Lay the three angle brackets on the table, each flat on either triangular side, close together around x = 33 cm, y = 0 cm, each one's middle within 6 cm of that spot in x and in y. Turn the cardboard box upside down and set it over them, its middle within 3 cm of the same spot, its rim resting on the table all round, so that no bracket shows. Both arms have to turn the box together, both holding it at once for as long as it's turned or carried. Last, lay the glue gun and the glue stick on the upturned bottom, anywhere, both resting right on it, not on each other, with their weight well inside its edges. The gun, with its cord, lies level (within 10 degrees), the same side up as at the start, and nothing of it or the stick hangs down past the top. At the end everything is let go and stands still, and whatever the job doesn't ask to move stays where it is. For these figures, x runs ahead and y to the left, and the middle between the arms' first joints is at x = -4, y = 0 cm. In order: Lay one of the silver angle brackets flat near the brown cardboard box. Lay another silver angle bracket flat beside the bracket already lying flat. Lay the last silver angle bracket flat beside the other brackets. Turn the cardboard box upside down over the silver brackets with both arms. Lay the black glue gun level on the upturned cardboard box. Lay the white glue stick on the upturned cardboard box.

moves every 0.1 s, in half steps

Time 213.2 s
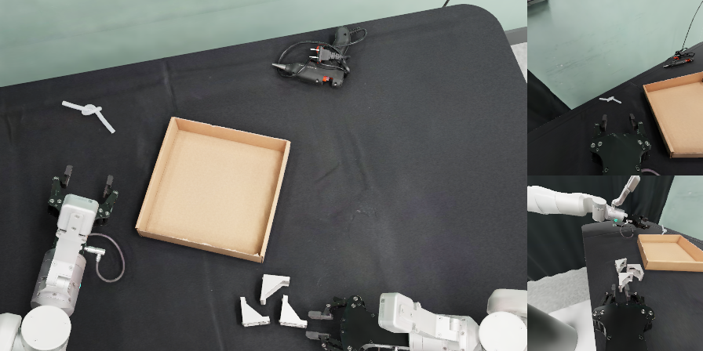C567 R519735284407535513514501599021e633656258 L435726340505526597594530487055e425693198

R523450542500502490505 L535494524477498492488
R508452562498502488505 L536492524477498494491
R497460552501502492500 L525490518487500496495
R491474555504502490500 L524492516488500496492
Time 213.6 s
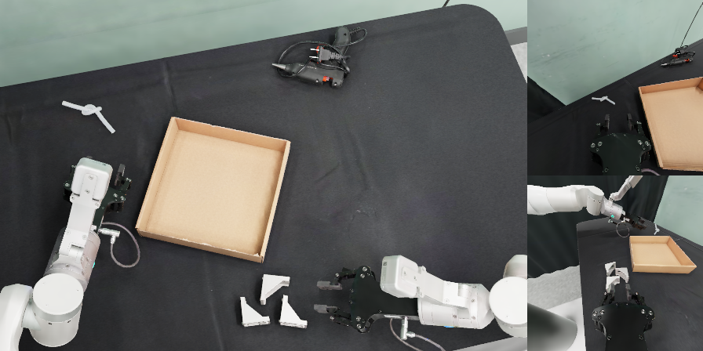C567 R522728293411543514516501599026e636650257 L441726344505541591596524484042e427694205

R487486563498502486500 L522502514483500495493
R481482578500502486500 L527496519481500495495
R481484578500502486505 L525494518481500495495
R481488578500502486505 L527494519483500495495
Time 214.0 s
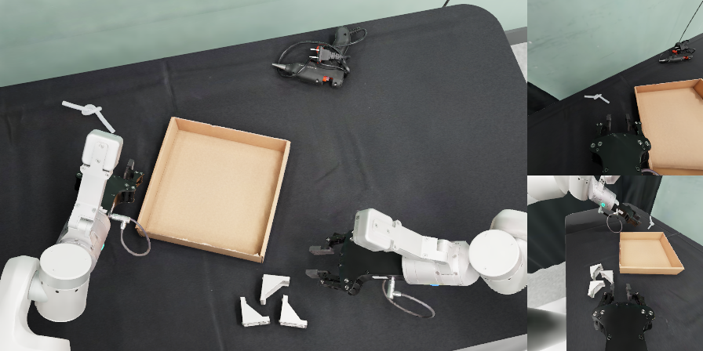C567 R519727305416552514517501598027e632649262 L445727346506553585597518482036e428693211

R481490578500500486500e468506535 L525496518482500497500
R487490551501500492500e481508519 L518498513490500498500
R486492550499502492500 L516496515490502496500
R486502559496502485500 L518504511482502497500
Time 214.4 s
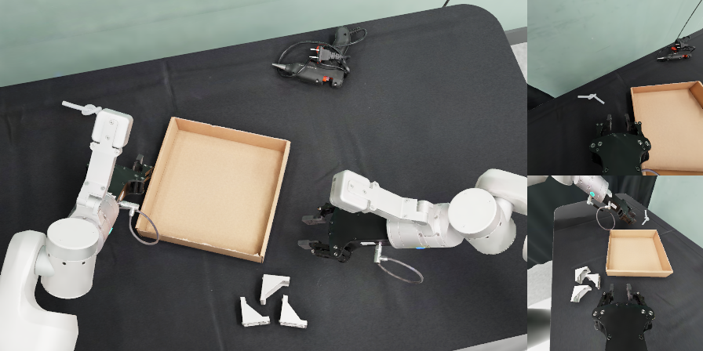C567 R516727318422561514518501598030e626650269 L449728348507563578597514480033e430692219

R481490578500502486500 L523496518482500497500
R487490553501502492500 L518494513490500496500
R487494551499502492500 L518498513488502496500
R486498560496502487500 L518504511482502497500
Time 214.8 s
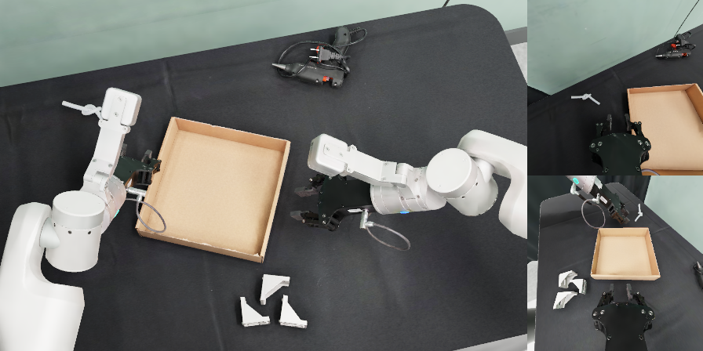C567 R514727330427567513519501598030e619649275 L452728351509571570597509478033e433689226

R481492578498502486500 L523496518482502497500
R486490550502500490500 L516494513490500498500
R487494551502502490500 L514496512490500498500
R488502561498502488500 L519502509484502497500e504472539
